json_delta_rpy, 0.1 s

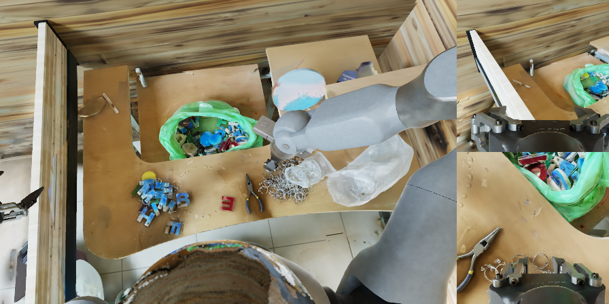R 372 -164 75, 3 5 -100, 79 -61 0, 36. L 301 443 335, 74 -33 -58, -41 -91 -1, 103. Camera 94 -8 1001, 34 -2 -94, -7 -100 0

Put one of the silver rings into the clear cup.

{"right": {"position": {"x": -0.4, "y": 0.0, "z": -0.8}, "rotation": {"roll": 0.0, "pitch": 0.3, "yaw": 0.1}, "grip": 0.14}}
